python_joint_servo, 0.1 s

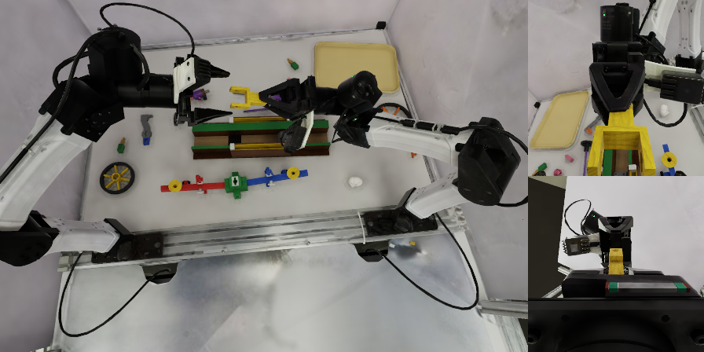R joints 46 86 54 58 -45 -90, 204 -20 400, -6 95 31, 30 31 -90, 17. L joints -45 79 91 -35 39 34, 201 54 424, 7 -95 -31, -95 3 -31, 71. Camera -145 5 885, 36 -2 -93, -9 -100 -2
right.servo_j([0.804, 1.498, 0.937, 1.007, -0.784, -1.574])
right.gripper.move(0.017)
left.servo_j([-0.778, 1.381, 1.593, -0.613, 0.689, 0.588])
left.gripper.move(0.071)

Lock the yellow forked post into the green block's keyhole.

right.gripper.move(0.000)
left.servo_j([-0.807, 1.409, 1.576, -0.573, 0.682, 0.549])
